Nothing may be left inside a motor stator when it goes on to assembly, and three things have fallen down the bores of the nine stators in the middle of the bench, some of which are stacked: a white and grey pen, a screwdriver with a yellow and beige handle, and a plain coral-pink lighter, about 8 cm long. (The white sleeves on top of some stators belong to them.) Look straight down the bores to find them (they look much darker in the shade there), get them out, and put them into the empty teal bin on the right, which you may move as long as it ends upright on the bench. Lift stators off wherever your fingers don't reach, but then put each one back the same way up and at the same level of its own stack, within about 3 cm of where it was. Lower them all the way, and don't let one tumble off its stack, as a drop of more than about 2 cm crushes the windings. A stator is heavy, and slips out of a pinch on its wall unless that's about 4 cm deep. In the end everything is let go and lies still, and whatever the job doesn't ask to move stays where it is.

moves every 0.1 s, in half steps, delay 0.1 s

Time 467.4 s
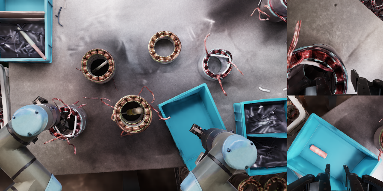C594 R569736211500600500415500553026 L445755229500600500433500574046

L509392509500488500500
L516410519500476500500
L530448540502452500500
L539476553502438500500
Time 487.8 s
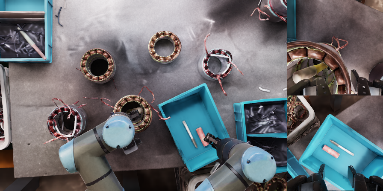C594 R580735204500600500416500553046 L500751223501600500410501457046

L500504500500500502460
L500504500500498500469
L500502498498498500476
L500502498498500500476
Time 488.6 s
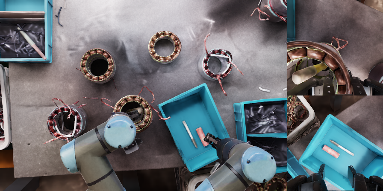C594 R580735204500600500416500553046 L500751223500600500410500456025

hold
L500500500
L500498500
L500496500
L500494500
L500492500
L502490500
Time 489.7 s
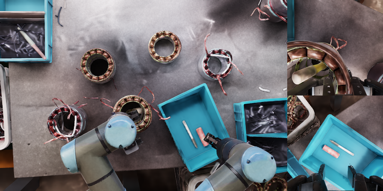C594 R580735204500600500416500553046 L500751222499600500410499456025

L502478502
L504472502
L504466502
L504460502
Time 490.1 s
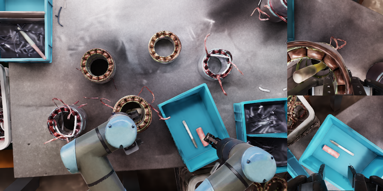C594 R580735204500600500416500553046 L499750222498600499410498456025

L504454502
L504452504
L504446504
L504444502
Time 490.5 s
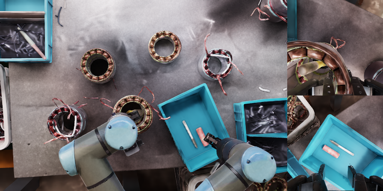C594 R580735204500600500416500553046 L499744222498600499410498456025

L502436502
L498434504
R485498507500504500500 L483444508
R469496513500510500500 L467458509
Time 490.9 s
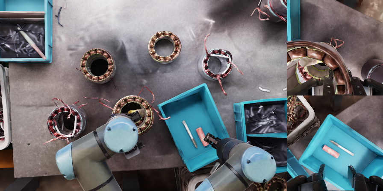C594 R580735204500600500416500554046 L499736223498600499410498456025

R432494528500520500500 L437476513
R409494536500526500500 L419482517
R380492549500534500500 L390486524
R370492551500538500500 L376484525
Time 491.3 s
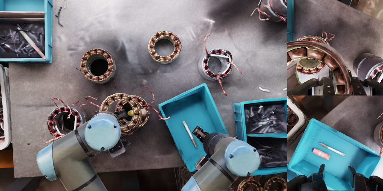C594 R568733209500600500423500564046 L487734225498600499410498456025

R362492554500540500500 L360486528
R366490554500540500500 L360486528
R366488556500540500500 L364488528
R364490556498540500500 L372488525
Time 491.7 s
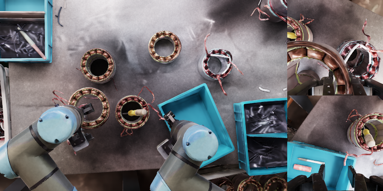C594 R543732219500600500442500581046 L462733229498600499410498456025

R374492551500536500500 L394488523
R386494546500532500500 L411488520
R417496535500524500500 L441488515
R438496527500516500500 L457488510
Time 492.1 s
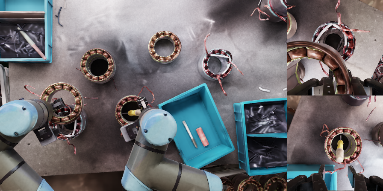C594 R521730228500600500461500592046 L442733233498600499410498456025

R473498512500508500500 L482488506
R488500505 L492490503
L502490502
L502490502
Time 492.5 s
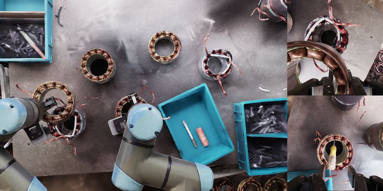C594 R516730230500600500466500594046 L438733234498600499410498456025

L502488502
L502488502
L502490502
L502496502
hold
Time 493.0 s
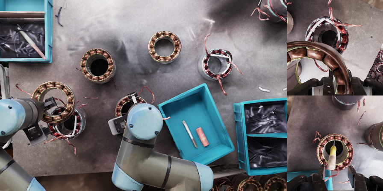C594 R516730230500600500466500594046 L438732234499600500410499456025

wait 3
R500508500501502492500
R500516498504506482500
R499536492511510461500
R501548490515514446500
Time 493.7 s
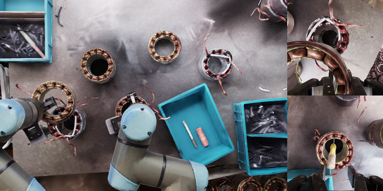C594 R516732230508600502469500595046 L439732234499600500410500456025

R503556490517516438500
R505558492515518440500
R516564495509512463500
R524566500504506482500
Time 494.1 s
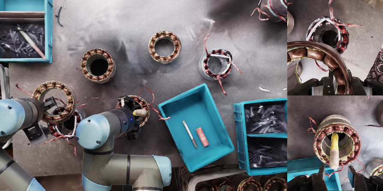C594 R517742229543590509479500598046 L439732234499600500410500456025

R528558504
R524548502
R514526501
R506512497
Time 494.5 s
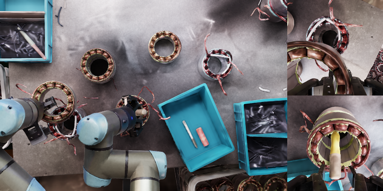C594 R521751230547588510480500598046 L439732234499600500410500456025

R500502498500498500460
R500500498500498500460
R500500498500500500460
R500498498500500500471
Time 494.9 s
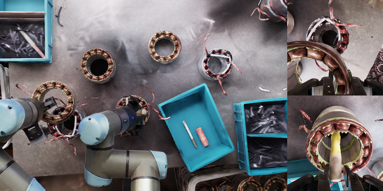C594 R521752230547588510479500598026 L439732234499600500410500456025

R500498498500500500478
R500498500500500500478
R500500500500500500478
hold
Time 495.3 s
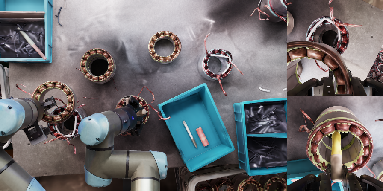C594 R521752229547588510480500598022 L439732234499600500410500456025

hold
hold
hold
R506484501
R512466501
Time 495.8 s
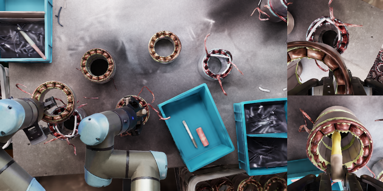C594 R521752229547588510480500598022 L439732234499600500410500456025

R525430506
R529408508
R525382508
R514370505
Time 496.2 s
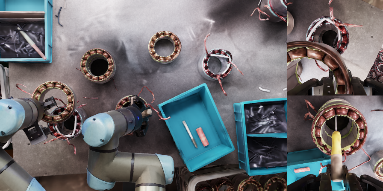C594 R525740230547588509480501598022 L439732234499600500410499456025

R508370501502502502490
R508380499502504504490
R515426491507516511490
R525460486510526519490
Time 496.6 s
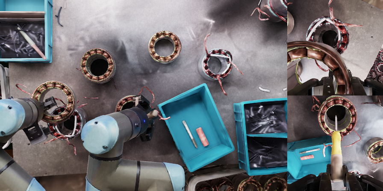C594 R527718230546589509482499598022 L439732234499600500410499456025

R540510474517544533490 L512500497
R550528472522552542490 L524498496
R555546465524560548490 L553500491
R557546465524560548490 L569504488
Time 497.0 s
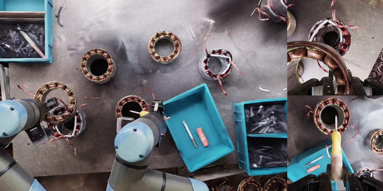C594 R535719226528595509510488599022 L441731233500600500410500456025

R557546465524562548490 L601504481
R559546467524562548490 L617504478
R557546467524564548490 L638504474
R557546467524562548490 L642506474
